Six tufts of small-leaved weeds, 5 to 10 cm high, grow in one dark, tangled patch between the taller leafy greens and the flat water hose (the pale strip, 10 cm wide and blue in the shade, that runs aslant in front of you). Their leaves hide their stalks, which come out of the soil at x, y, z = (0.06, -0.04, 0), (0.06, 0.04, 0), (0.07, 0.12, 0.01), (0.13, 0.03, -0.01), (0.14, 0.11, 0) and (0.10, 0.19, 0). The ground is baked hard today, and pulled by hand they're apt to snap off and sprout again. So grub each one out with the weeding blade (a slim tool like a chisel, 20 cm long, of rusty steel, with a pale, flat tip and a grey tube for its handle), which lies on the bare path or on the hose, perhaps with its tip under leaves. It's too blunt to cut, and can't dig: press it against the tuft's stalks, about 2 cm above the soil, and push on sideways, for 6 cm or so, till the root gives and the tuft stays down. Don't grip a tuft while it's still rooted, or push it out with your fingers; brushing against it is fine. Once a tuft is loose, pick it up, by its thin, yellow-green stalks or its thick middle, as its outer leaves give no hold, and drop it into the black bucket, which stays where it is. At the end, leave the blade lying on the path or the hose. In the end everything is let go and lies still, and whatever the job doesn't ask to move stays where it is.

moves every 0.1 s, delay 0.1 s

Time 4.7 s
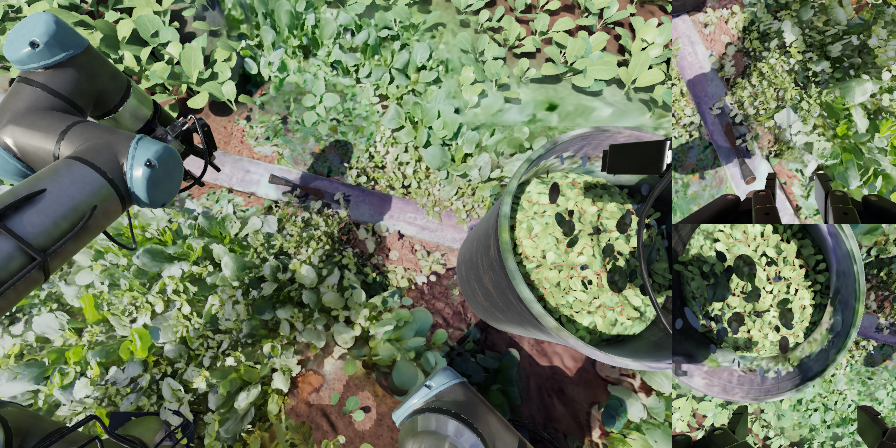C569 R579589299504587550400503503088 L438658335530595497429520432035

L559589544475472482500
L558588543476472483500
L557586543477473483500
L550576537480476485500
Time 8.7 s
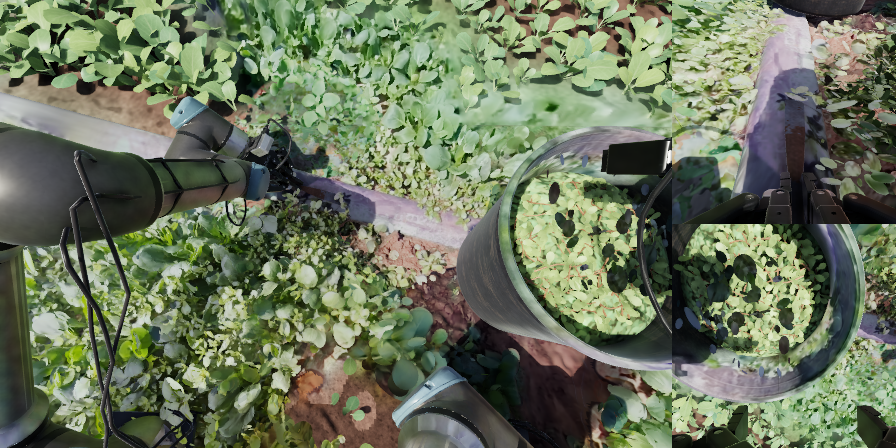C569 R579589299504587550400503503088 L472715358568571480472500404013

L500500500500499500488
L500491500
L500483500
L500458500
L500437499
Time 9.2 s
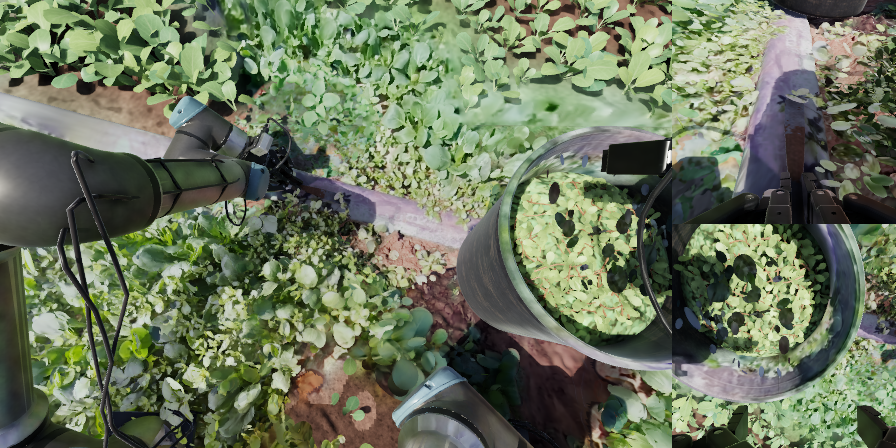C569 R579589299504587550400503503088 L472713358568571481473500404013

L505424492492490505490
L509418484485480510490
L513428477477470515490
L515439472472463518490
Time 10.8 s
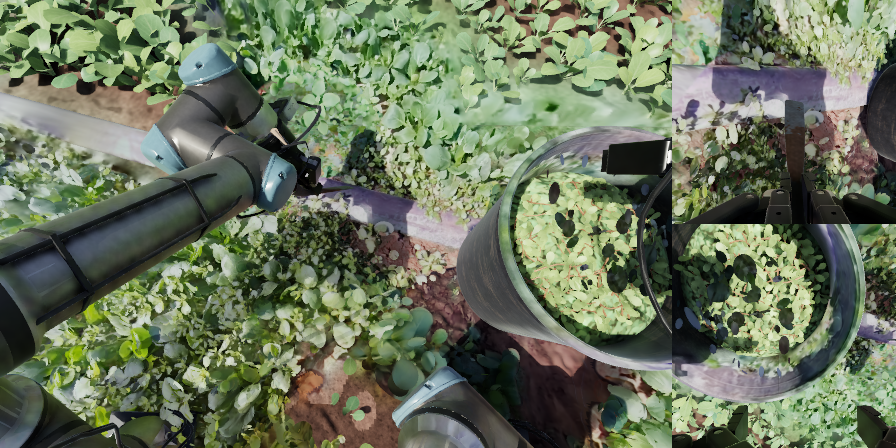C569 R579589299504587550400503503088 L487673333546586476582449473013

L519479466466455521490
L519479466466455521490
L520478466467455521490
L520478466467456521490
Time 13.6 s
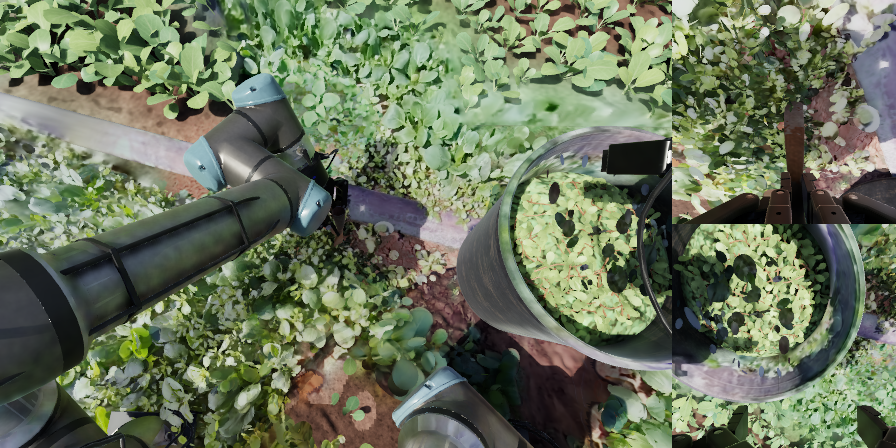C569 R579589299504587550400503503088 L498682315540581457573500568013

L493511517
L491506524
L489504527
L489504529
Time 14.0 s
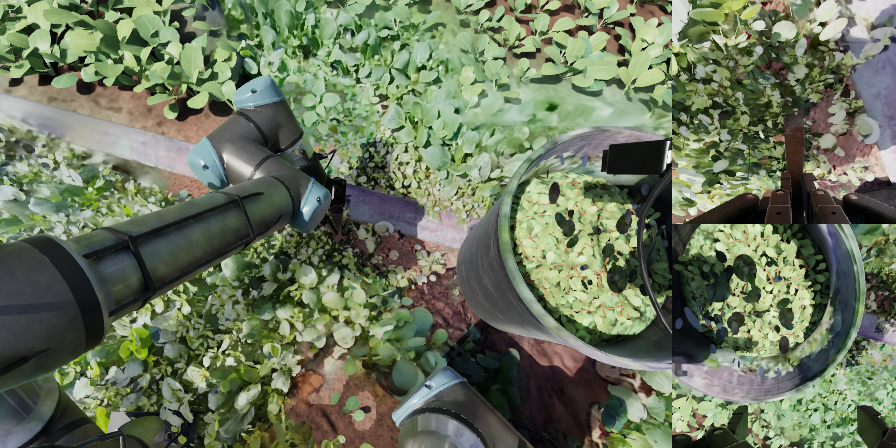C569 R579589299504587550400503503088 L497685318540581457573500568013

L488506529
L488508529
L488510529
L488512529
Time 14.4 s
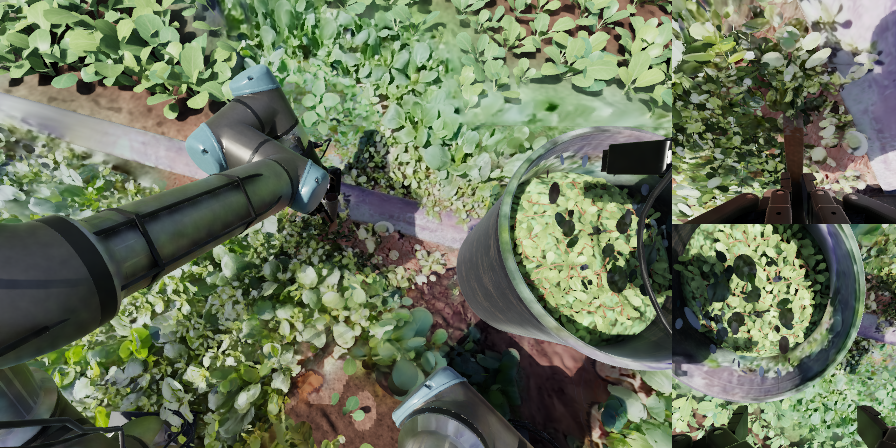C569 R579589299504587550400503503088 L494686325540581457573500568013

L489510527
L490508524
L493500517
L495492512
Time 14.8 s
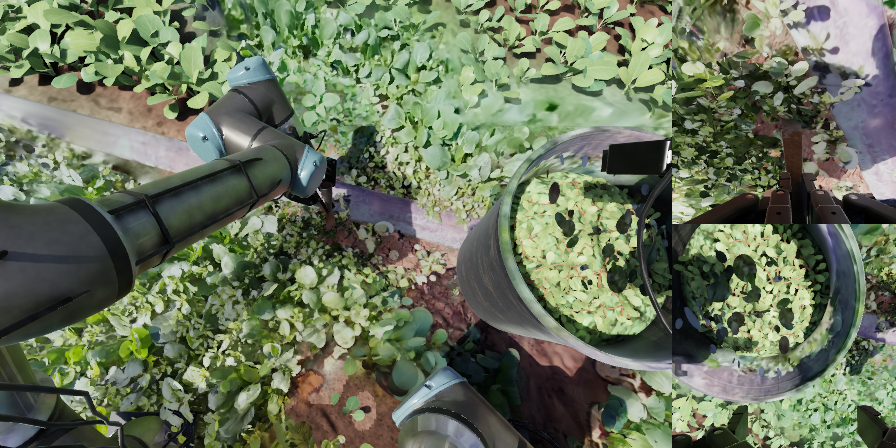C569 R579589299504587550400503503088 L492687331540581457573500568013

L496473506
L498456503
L496436499
L494423495
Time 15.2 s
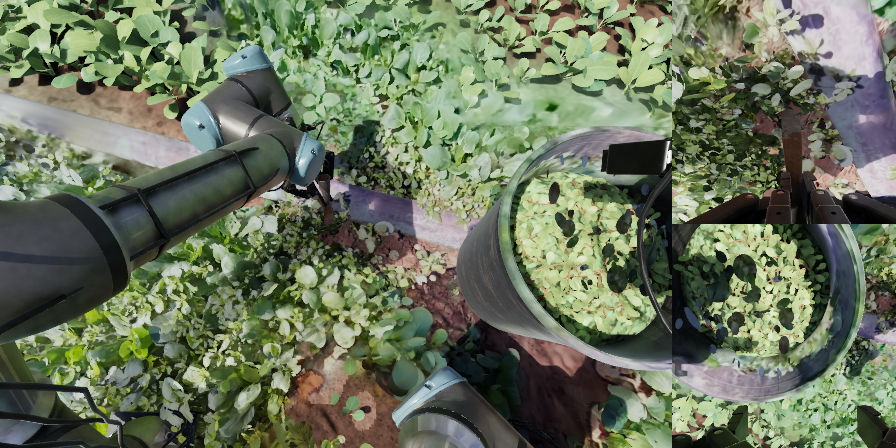C569 R579589299504587550400503503088 L491682333540581457573501568013

L484431481
L474443468
L469462462
L467478459
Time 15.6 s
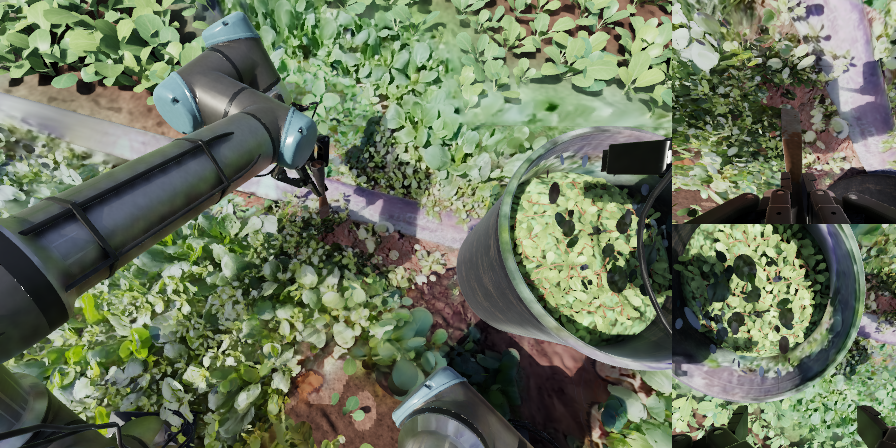C569 R579589299504587550400503503088 L488666329540581457573500568013

L472489466
L478496473
L485499483
L491500490
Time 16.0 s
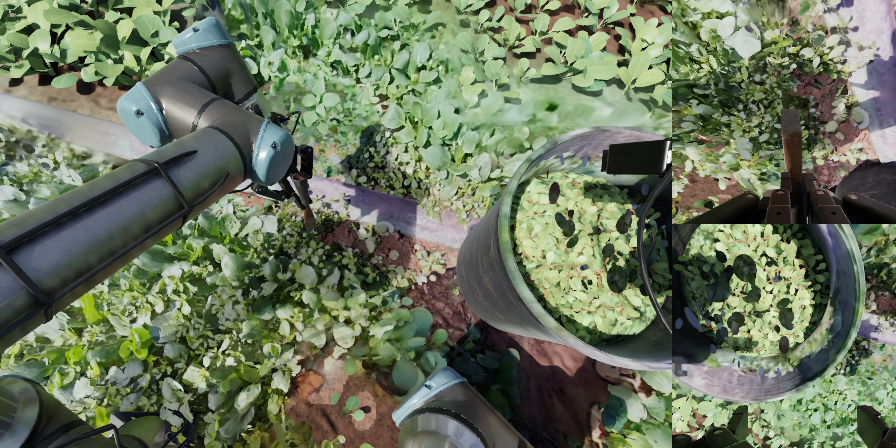C569 R579589299504587550400503503088 L481662320540581457573501568013

L495501495
L497501498
L498501499
hold
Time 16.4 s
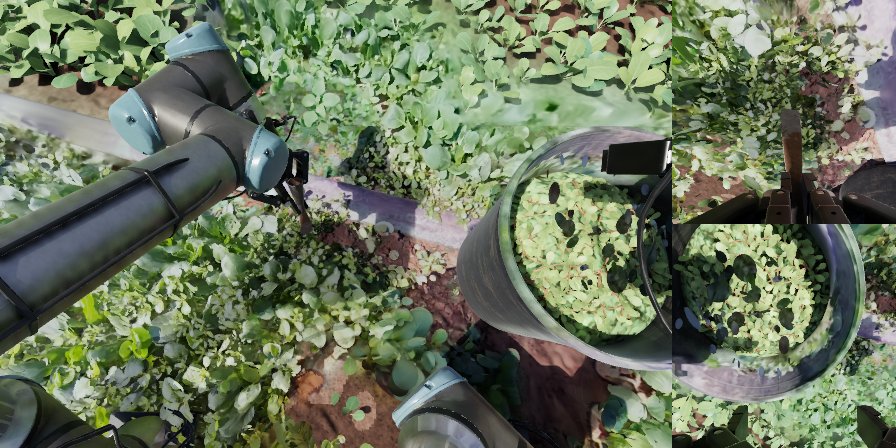C569 R579589299504587550400503503088 L480662319540581457573501568013

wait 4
L501507501501499500490
L501514501501499501490
L502532502503499503490
L502549502505499505490
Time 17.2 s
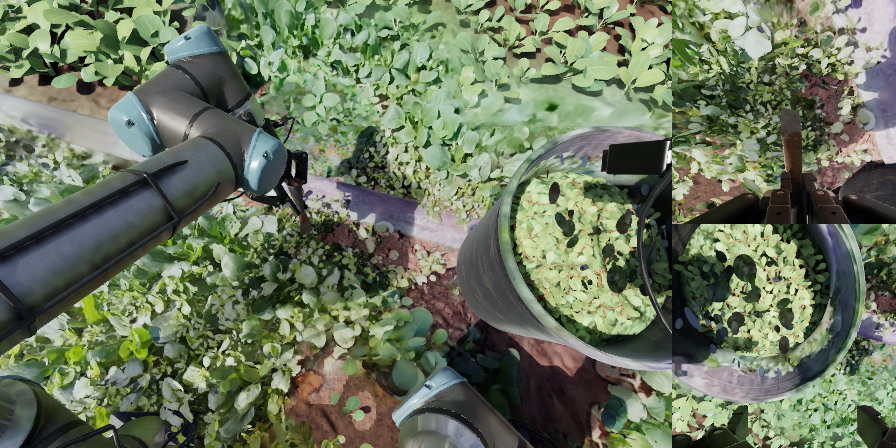C569 R579589299504587550400503503088 L480663319540581458573500569013

L503557502506500506490
L503559502506500506490
L502550502505500505490
L502540501504500504490
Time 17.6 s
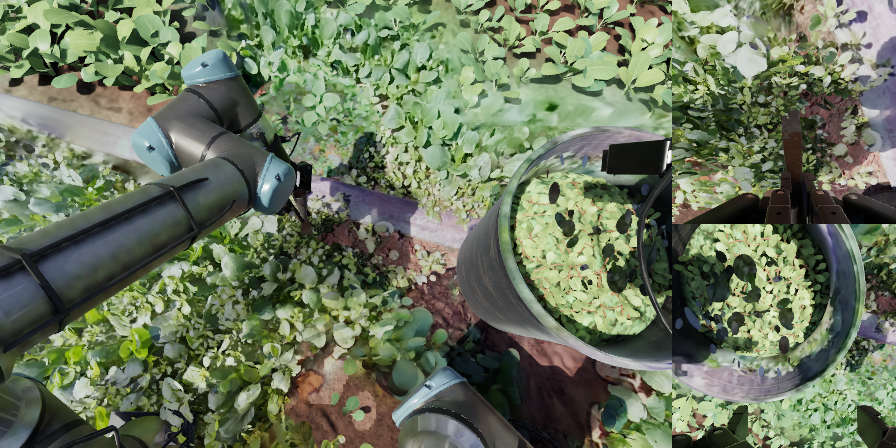C569 R579589299504587550400503503088 L480675320537585462572500569013

L497526506502500502490
L493516510
L488509516
L485505521
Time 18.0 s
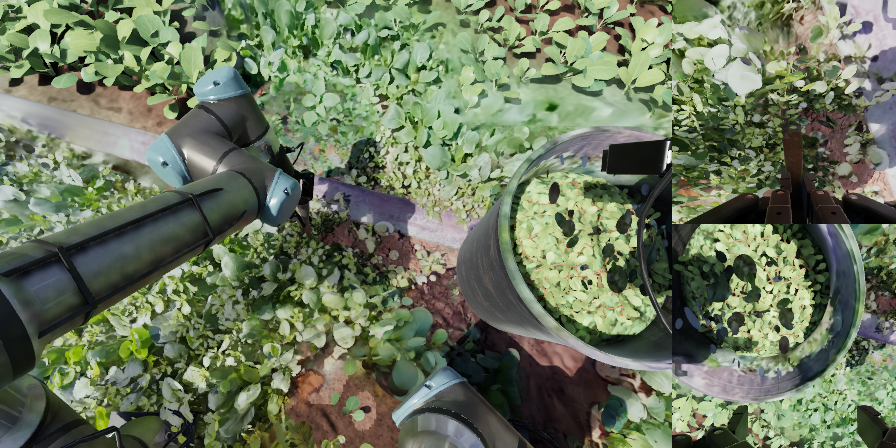C569 R579589299504587550400503503088 L480682321535587464572500569013

L483504524
L481504526
L481506527
L480508527
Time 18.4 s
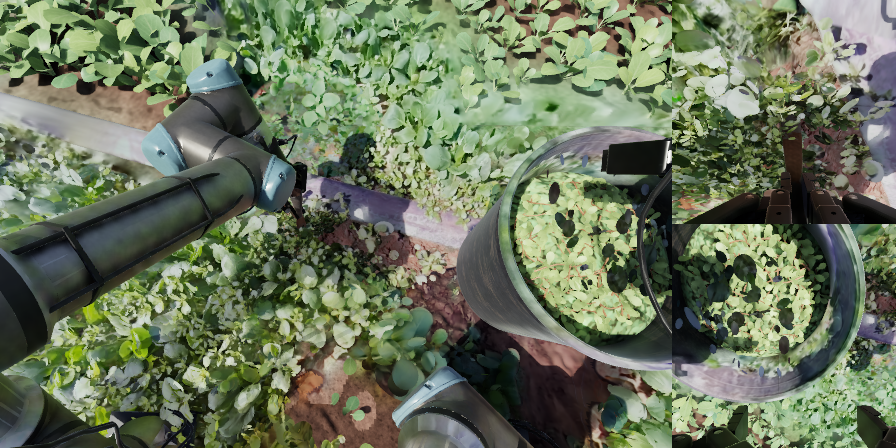C569 R579589299504587550400503503088 L476683326535586464572500569013

L480508527
L480508527
L482506524
L484504522
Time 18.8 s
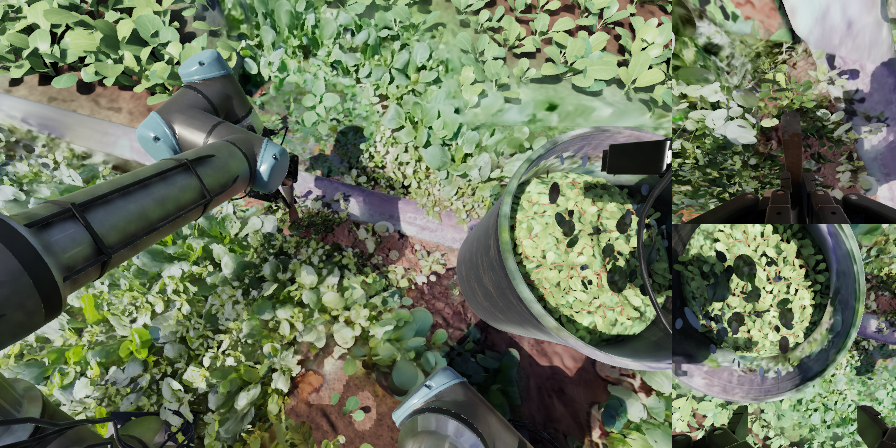C569 R579589299504587550400503503088 L471685333535587464572500569013

L488495516
L492487510
L495466505
L498446502
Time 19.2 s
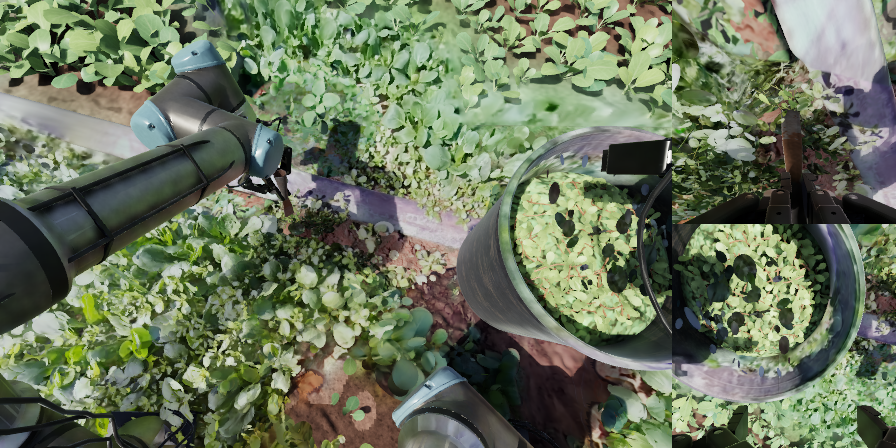C569 R579589299504587550400503503088 L468684337535587464572500569013

L495433486
L491428469
L485444448
L482462432
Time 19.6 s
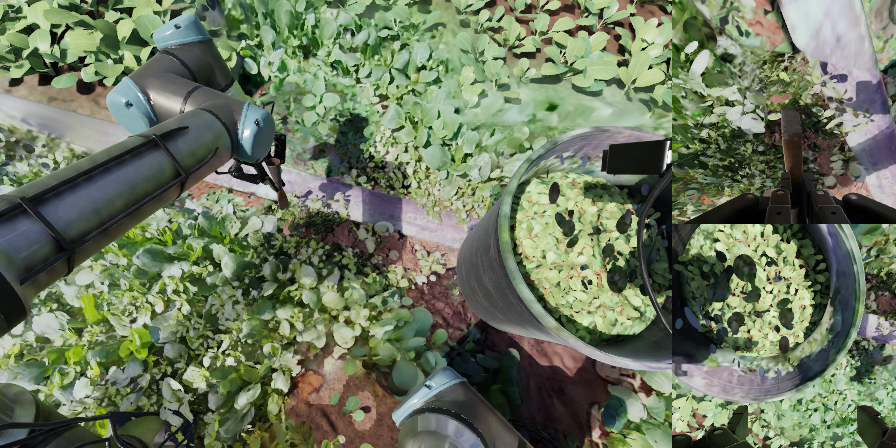C569 R579589299504587550400503503088 L466670335535587464572500569013

L481478429
L482489432
L486495446
L489498459
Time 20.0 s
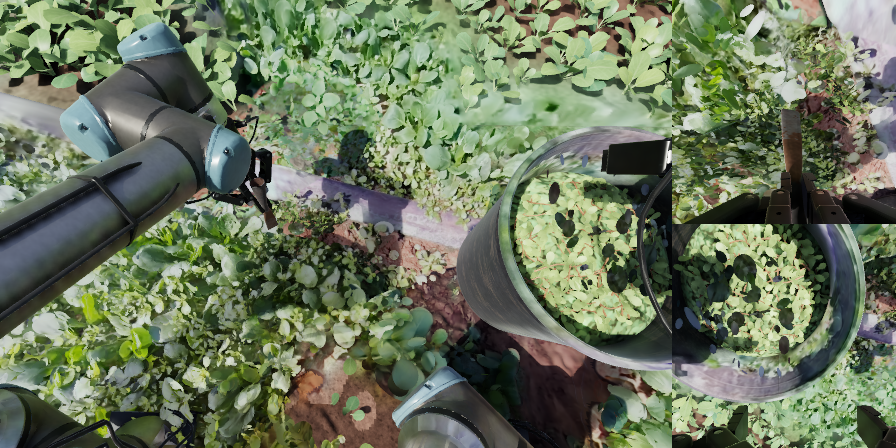C569 R579589299504587550400503503088 L462662319535587464572500569013

L493500473
L497500484
L499500491
L500500496
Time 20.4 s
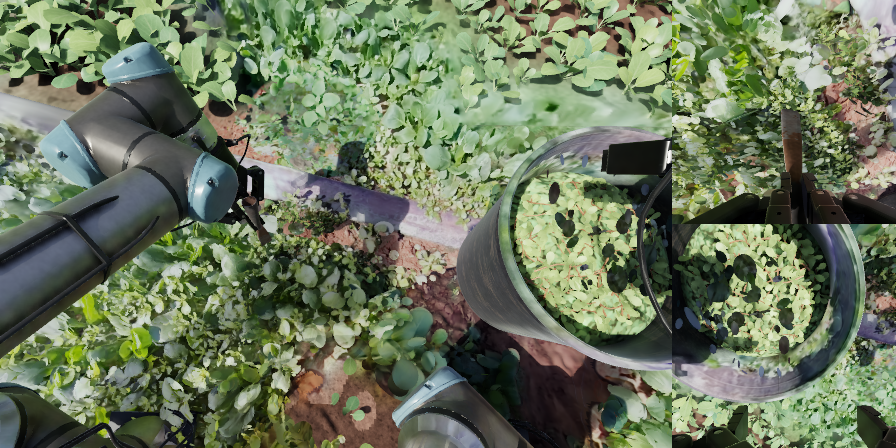C569 R579589299504587550400503503088 L460662311535587464572500569013

L501500498
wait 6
L500507500
L500514500
L500532499
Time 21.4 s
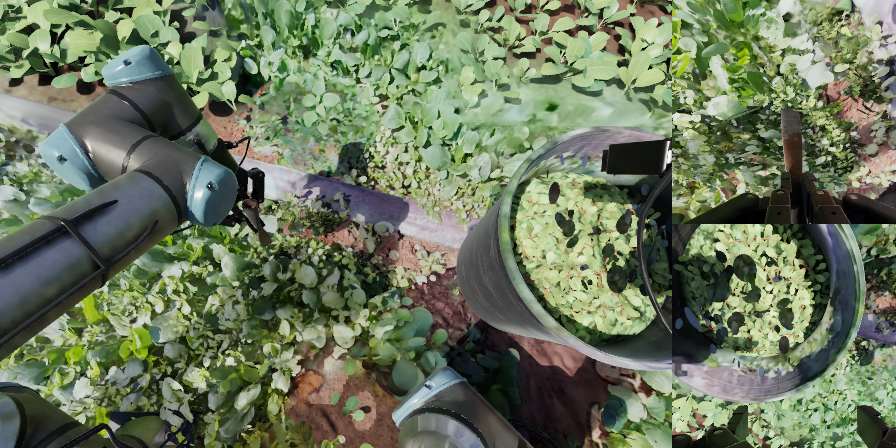C569 R579589299504587550400503503088 L460662310535587464572500569013

L500549499500500501490
L500557499
L500559499
L499550499
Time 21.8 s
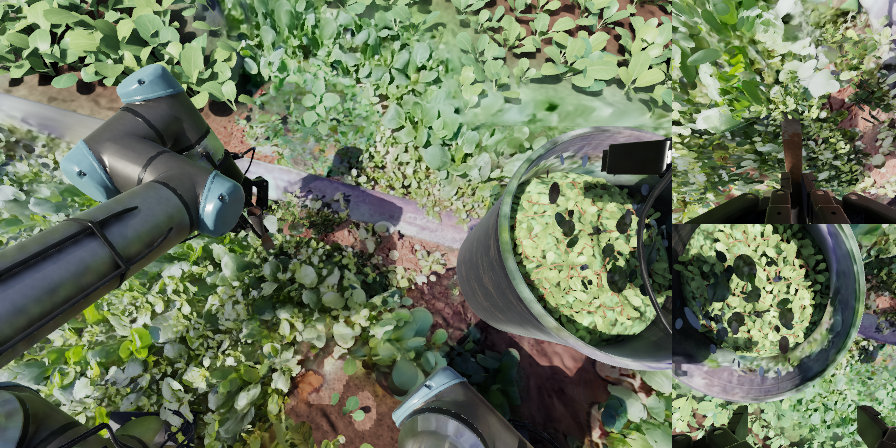C569 R579589299504587550400503503088 L460672310535587464572500569013

L499540499
L496526504
L492516509
L488509516
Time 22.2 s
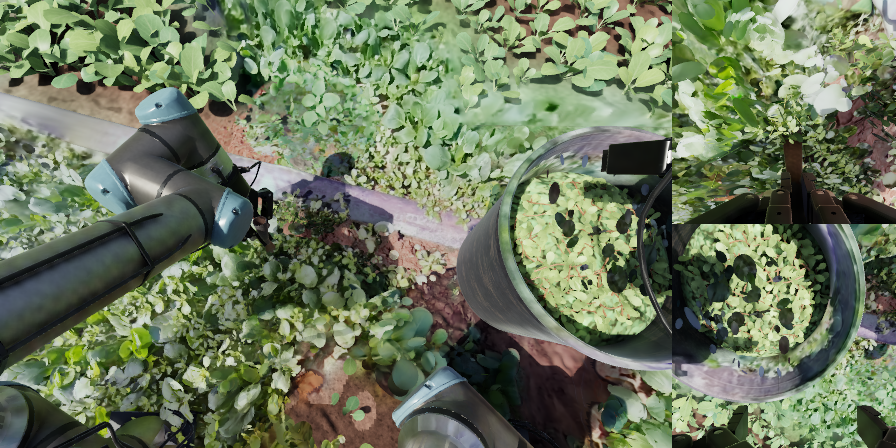C569 R579589299504587550400503503088 L460682310534587464572500569013

L484505522
L483504526
L481504528
L481506528
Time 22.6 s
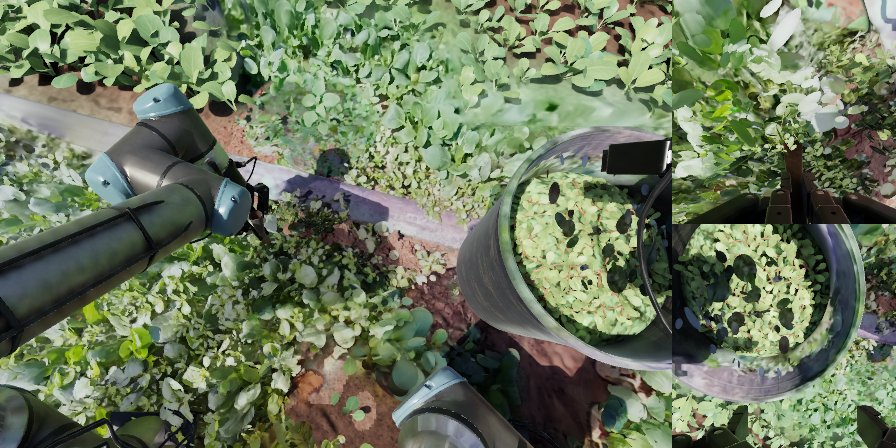C569 R579589299504587550400503503088 L457683315534587464572500569013

L481508528
L480508529
L480507529
L482505526
